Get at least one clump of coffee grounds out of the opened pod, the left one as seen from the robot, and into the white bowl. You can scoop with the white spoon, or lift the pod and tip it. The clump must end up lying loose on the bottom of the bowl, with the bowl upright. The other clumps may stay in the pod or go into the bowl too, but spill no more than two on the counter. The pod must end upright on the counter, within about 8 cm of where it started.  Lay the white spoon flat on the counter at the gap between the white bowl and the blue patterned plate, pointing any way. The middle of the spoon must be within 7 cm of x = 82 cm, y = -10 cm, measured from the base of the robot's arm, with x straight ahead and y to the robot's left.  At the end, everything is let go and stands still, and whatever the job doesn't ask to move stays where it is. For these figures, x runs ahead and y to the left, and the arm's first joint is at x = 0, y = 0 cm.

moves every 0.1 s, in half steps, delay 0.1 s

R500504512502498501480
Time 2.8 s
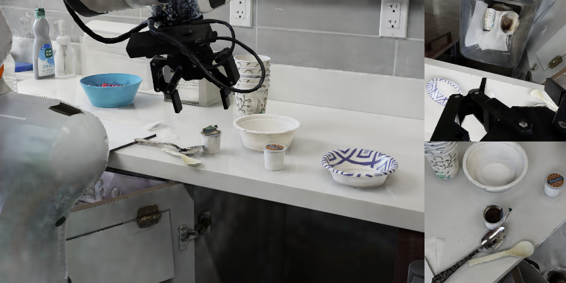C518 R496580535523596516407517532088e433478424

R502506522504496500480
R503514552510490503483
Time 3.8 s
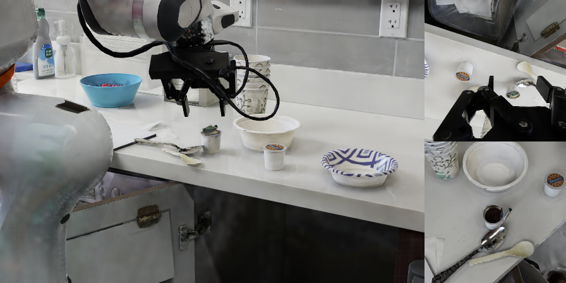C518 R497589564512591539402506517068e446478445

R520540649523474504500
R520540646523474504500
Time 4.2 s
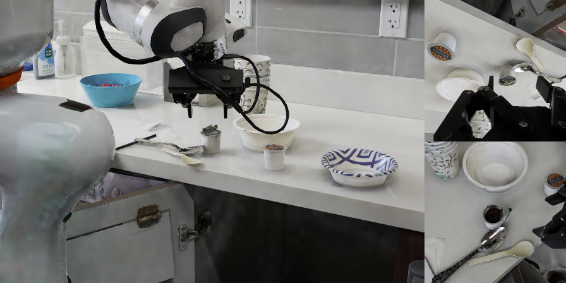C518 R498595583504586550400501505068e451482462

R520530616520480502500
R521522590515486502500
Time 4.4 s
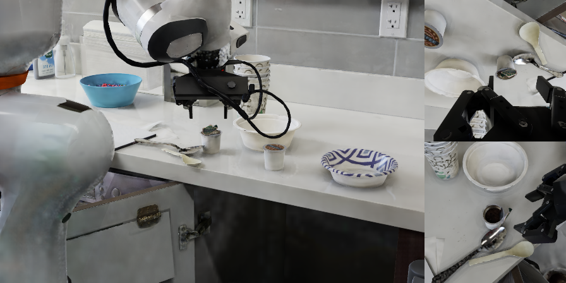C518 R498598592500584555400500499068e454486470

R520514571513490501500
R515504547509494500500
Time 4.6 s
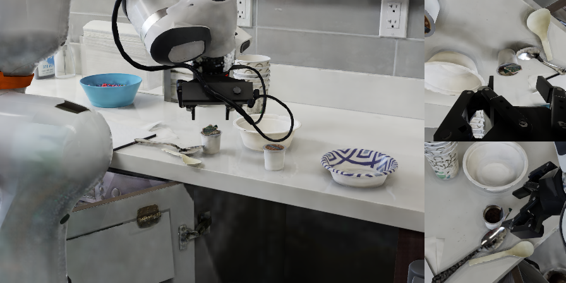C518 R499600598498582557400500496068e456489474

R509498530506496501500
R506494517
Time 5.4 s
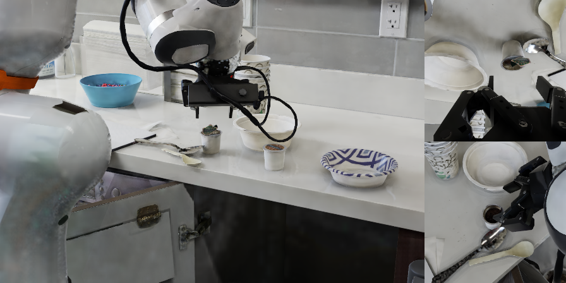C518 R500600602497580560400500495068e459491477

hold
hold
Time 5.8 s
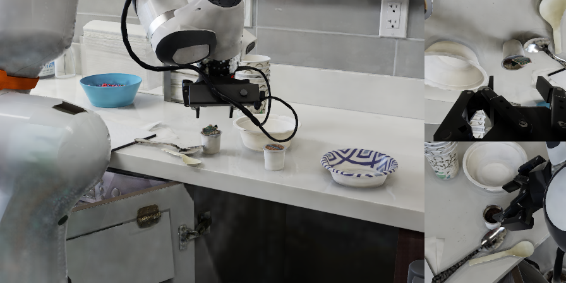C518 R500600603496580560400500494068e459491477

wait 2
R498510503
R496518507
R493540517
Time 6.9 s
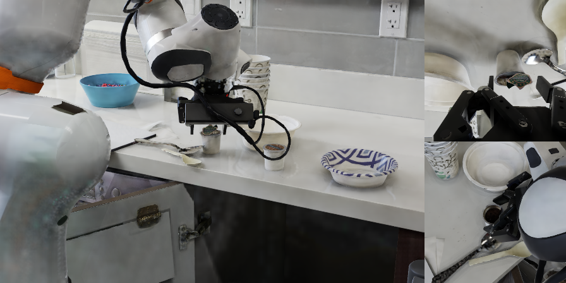C518 R497611607494580559400498492068e462497484

R511516517501504494500
R509508512501504494500
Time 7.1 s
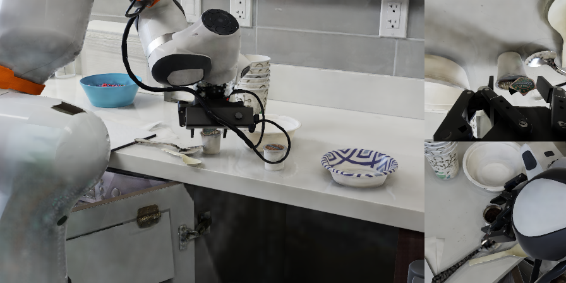C518 R497613608494580559400498492068e463498486

R508504507
R506500506
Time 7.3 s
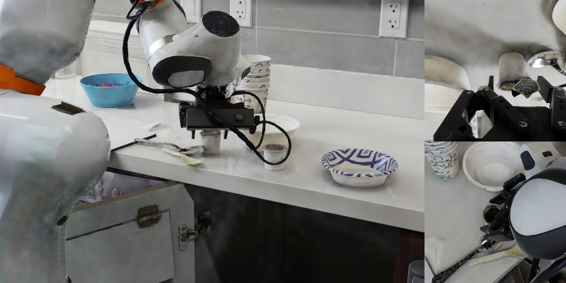C518 R498614609494580559400498493068e463499487

R505500503
R505500503
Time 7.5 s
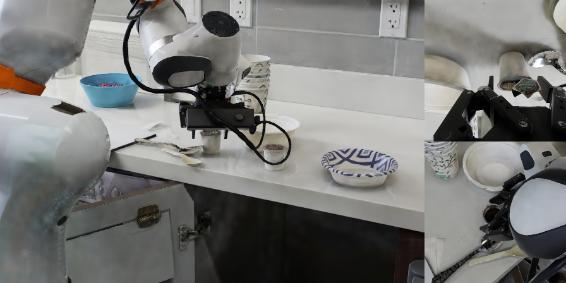C518 R498614609494580560400498493068e463499487

R503502502
hold
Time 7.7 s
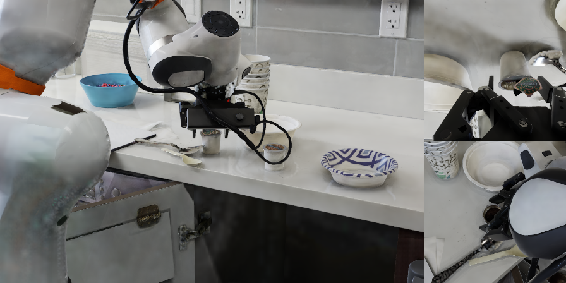C518 R498614609495580560400499493068e463499487

hold
hold
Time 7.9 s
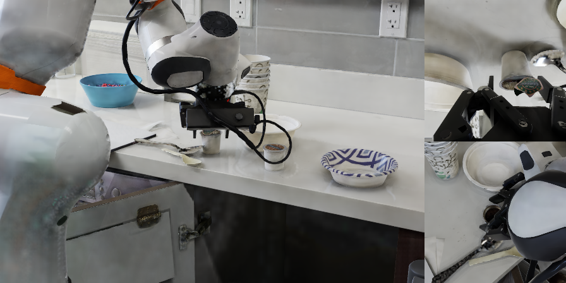C518 R498614610496580560400500494068e463499487

hold
hold
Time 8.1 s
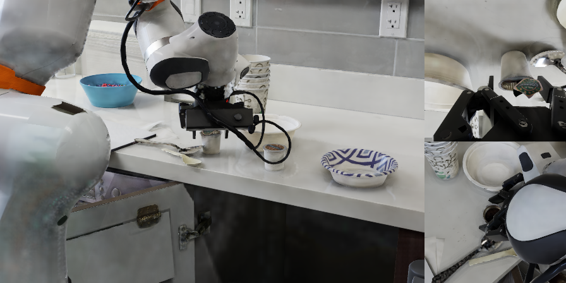C518 R498614610497580560400500494068e463500487

hold
hold
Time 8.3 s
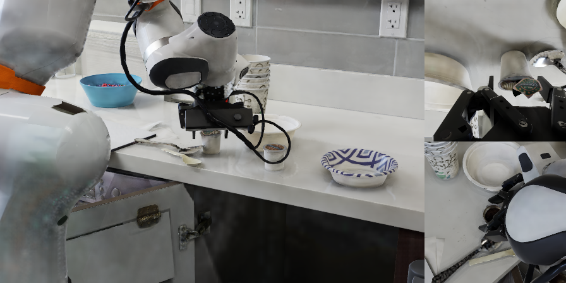C518 R498614610497580560400500494068e463500487

R502500497499500502460
R502498497499500502460
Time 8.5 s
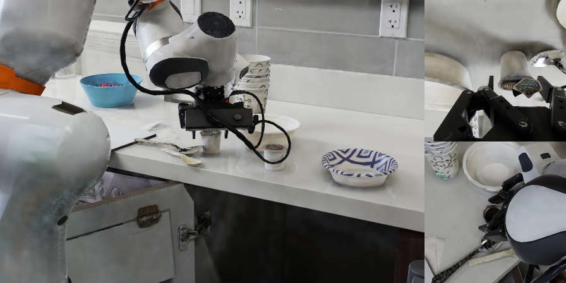C518 R498614610497580560400500494066e463500487

R502500497499500502460
R501500498499500502460
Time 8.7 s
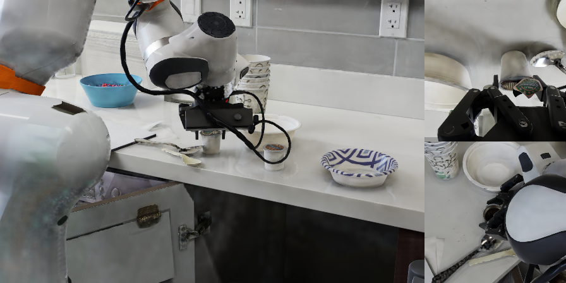C518 R498614610497580560400501494051e463500487

R499500497499500502460
R499498497499500502460
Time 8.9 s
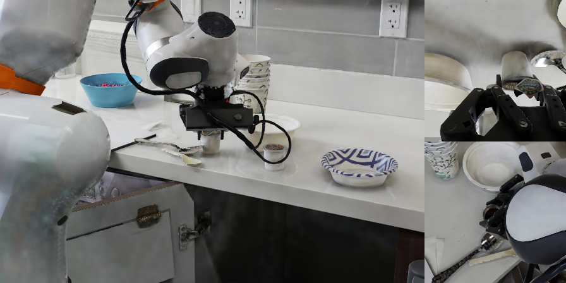C518 R499614610497580560400500494047e463500487

R498486499499500502460
R498472499
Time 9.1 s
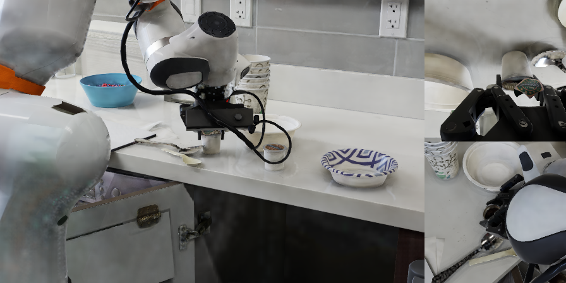C518 R499614610497580560400500494047e463500487

R498438499499490502490
R499406497502482501490
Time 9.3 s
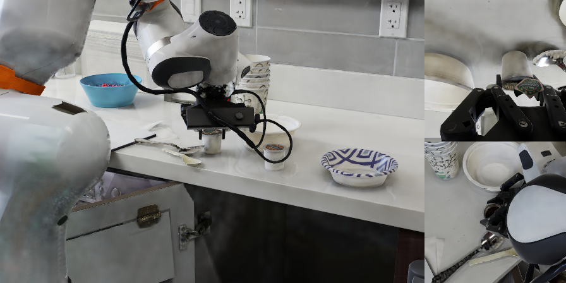C518 R499613610497580559400500494047e463499487

R507396492493460501490
R514398487485442498490
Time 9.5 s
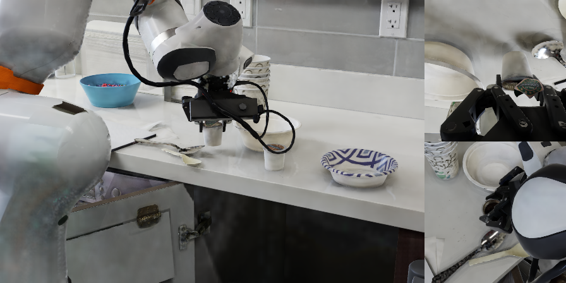C518 R499608610494581559401501488047e462497485

R524422486476430494490
R532444488471426491490
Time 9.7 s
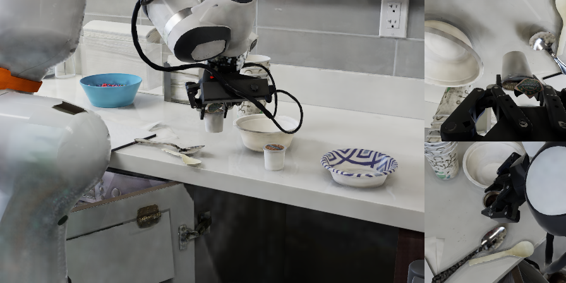C518 R500600609486584553404500473047e462495482

R532468495469424485490
R531484506470420481490
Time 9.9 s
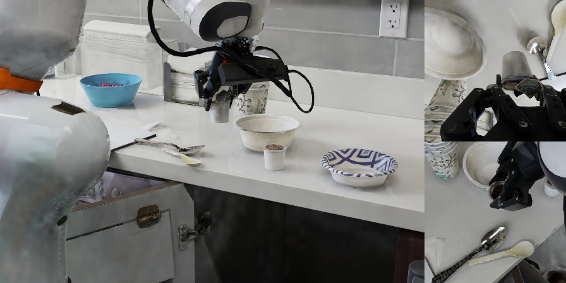C518 R502595606479588542410500456047e464495481

R531498518472420476490
R532506525473418474490
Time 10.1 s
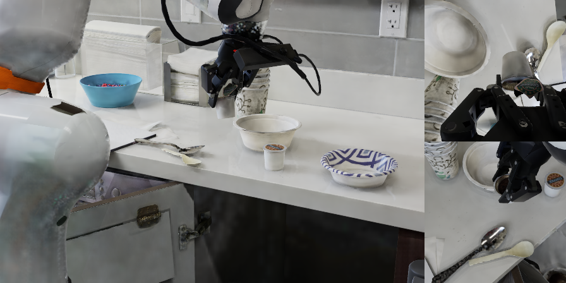C518 R505593604478593529420499440047e466497483

R532510529476418469490
R531510531477418467490
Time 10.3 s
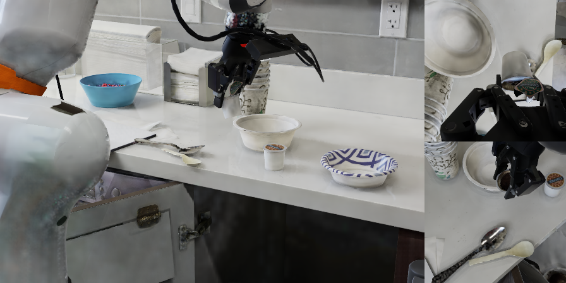C518 R507594603480597517433499426047e468502487

R525508532482418462490
R524506531485418462490
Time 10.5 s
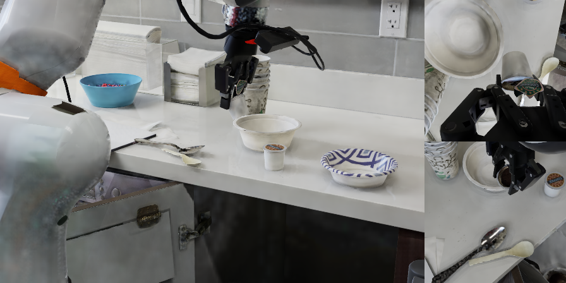C518 R510595603488599507449500414047e468506491

R518504529487420461490
R516502525490422460490
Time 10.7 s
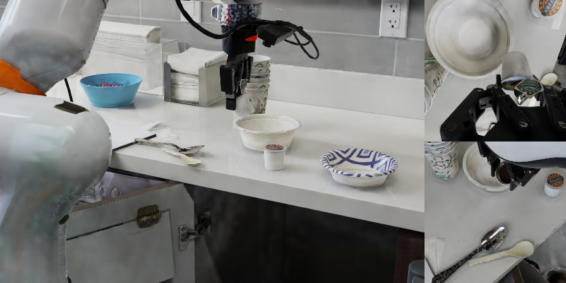C518 R512595604498600501466500406047e467509494

R512502520494430465490
R510502519499438470490
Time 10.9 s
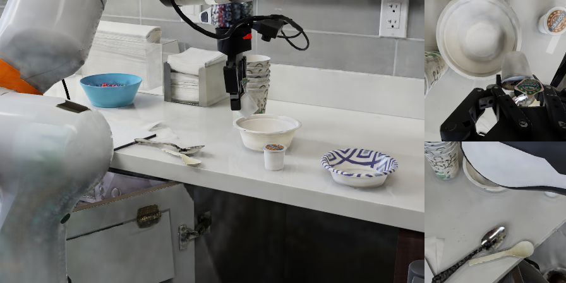C518 R514596605509600497484499401047e465509496

R504504514502452480490
R500502504502464488490
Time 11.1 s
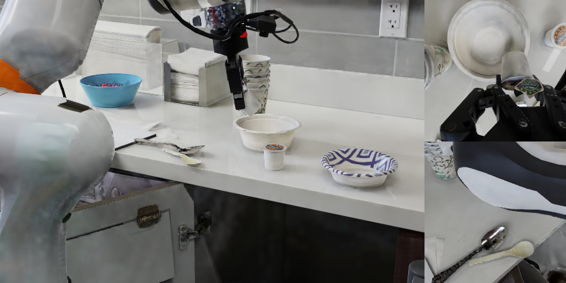C518 R516596607518598498497499400047e464509496

R494496499503474495490
R489492499503482499490
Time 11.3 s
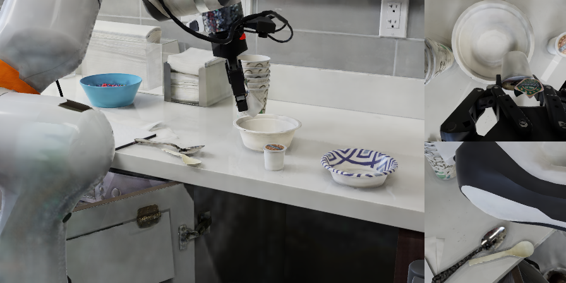C518 R517597608522598499504498400047e463509496

R487492499502488501490
R486494501503490502490
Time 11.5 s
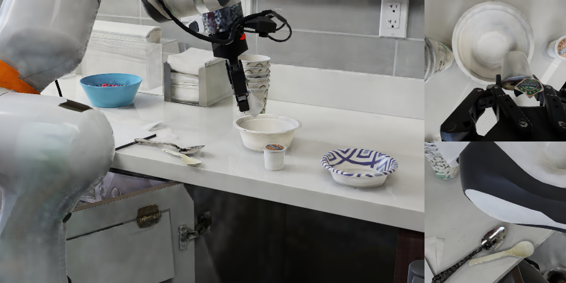C518 R517597607523597500506498400047e463508496

R486496501503490502490
R486496501503492502490
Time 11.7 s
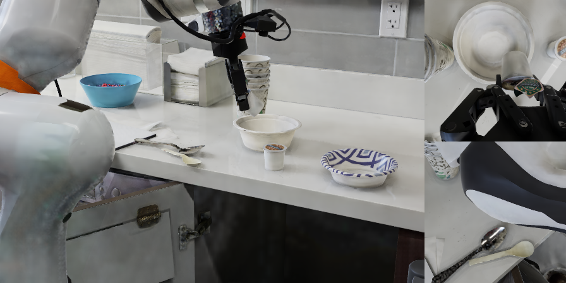C518 R517596607523597501508499400047e463508496

R489496499
R491498500
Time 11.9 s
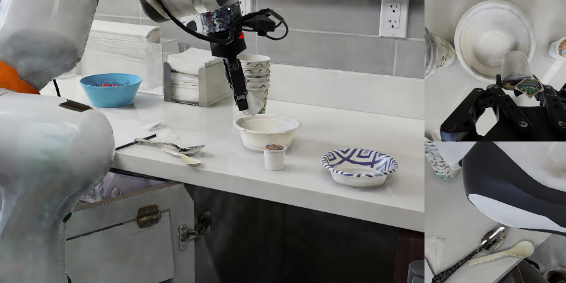C518 R516596607523597502510499400047e462507495

R496500500
R496502503
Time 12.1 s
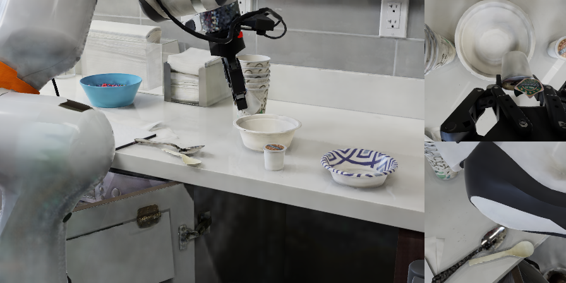C518 R515596607523597502511500401047e462506494

R498502503
R498502503
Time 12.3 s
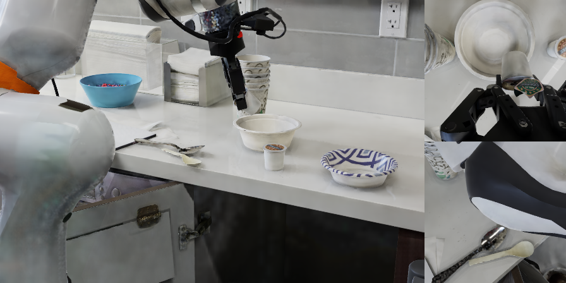C518 R515596607523597502511500401047e462506494

R500502504
hold
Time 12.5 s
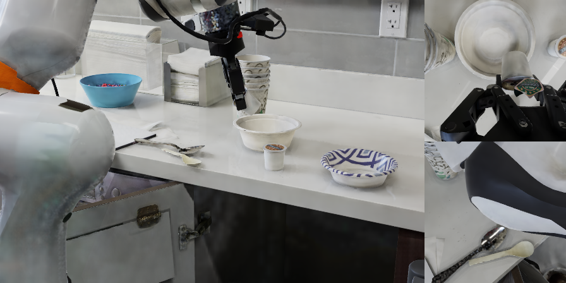C518 R515596607523597502511500401047e462506494

hold
hold
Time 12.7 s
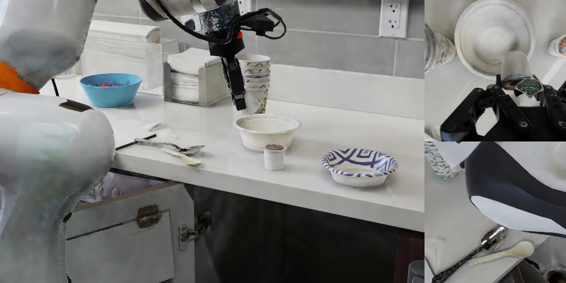C518 R515596607522597502510500401047e462506494

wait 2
R516502509500496496490
R531502515500492491490
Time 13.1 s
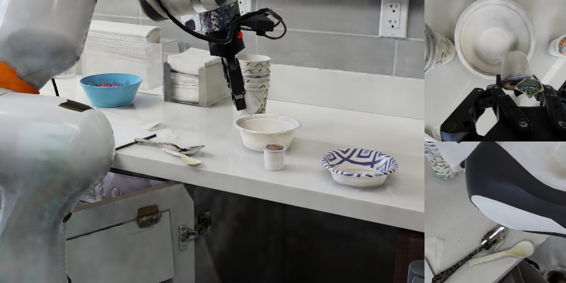C518 R515596607522597502511500401047e462506494

R564506529503484474490
R594510541505478459490
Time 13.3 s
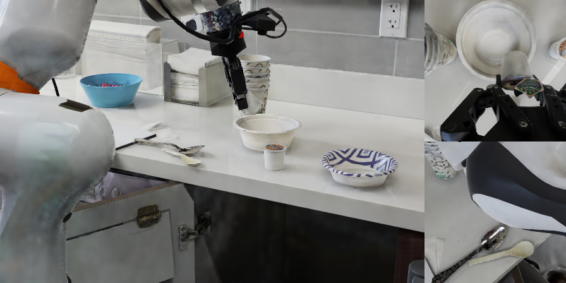C518 R517595608524597504513501401047e462506494

R611516548510474441490
R610522550511472431490
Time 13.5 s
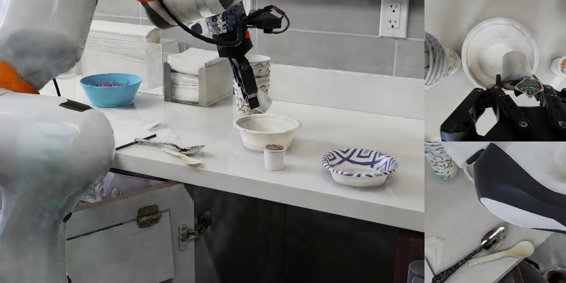C518 R524595610533594508518501402047e463507495

R585526540516478422490
R560526529520484419490
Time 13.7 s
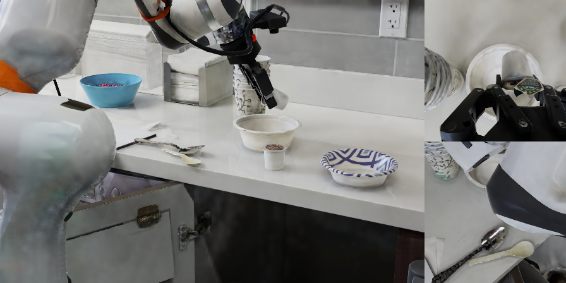C518 R534597614549586514526501404047e462509497

R525522516524490420490
R501516507526494421490
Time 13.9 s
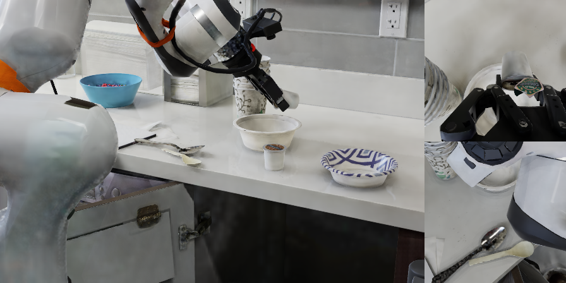C518 R540598616566573520530499405047e458511500

R487510502526498430490
R482504504526498437490
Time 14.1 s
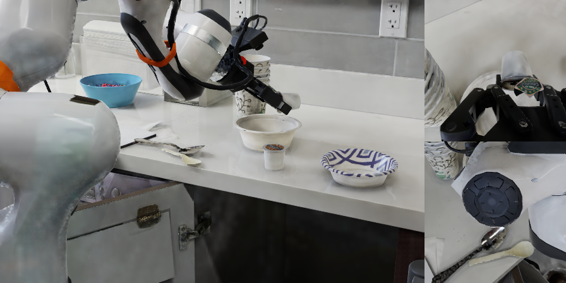C518 R540600616579557525532498405047e451513502

R485498506522498453490
R495494504517500461490
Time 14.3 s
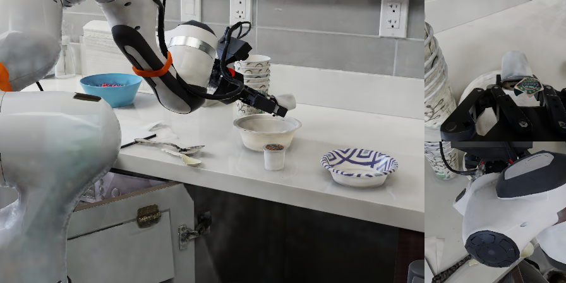C518 R538601616586543528532498405047e444516505

R501490503512500475490
R505488503509500484490
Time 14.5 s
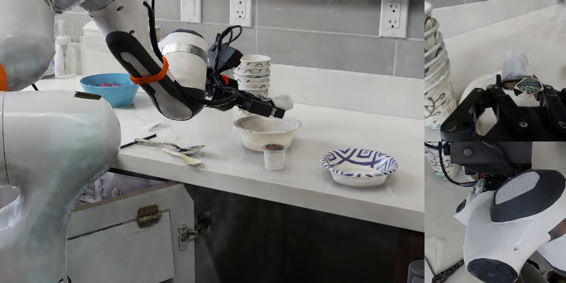C518 R538601616589536530532498405047e440518506

R505488503508500490490
R503488504507500492490
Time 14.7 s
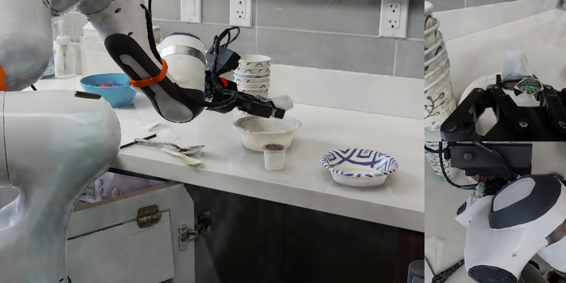C518 R538601616589533530532498405047e439519507

R500492504507500492490
R497494505505500491490
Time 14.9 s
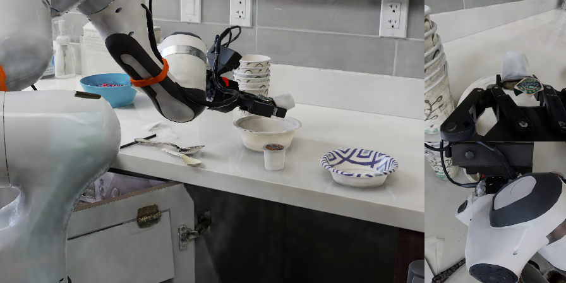C518 R539600616590533530532499405047e439519507

R495496504504500493490
R495498504
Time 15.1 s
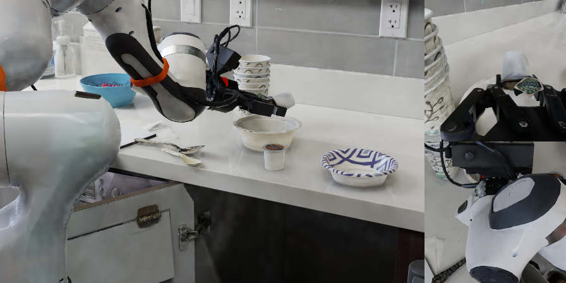C518 R538600616590531530532499405047e439519507

R498500503
hold
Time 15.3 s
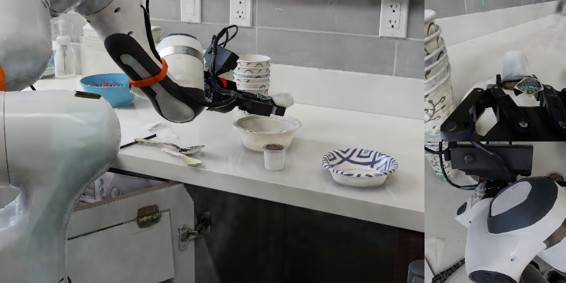C518 R538600617591529531532499405047e438520507

hold
hold
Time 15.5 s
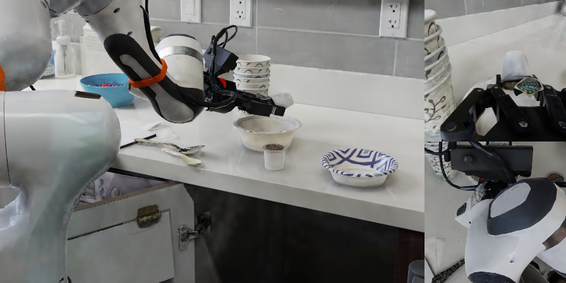C518 R538600617591529530532499405047e438520507

hold
R503502504495500513490
R503502502493500526490
R502504501482500552490
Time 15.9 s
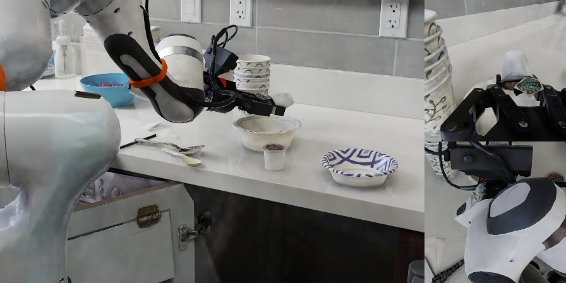C518 R538600617591530530532500405047e439519507

R497500498475498573490
R483484497473502590490
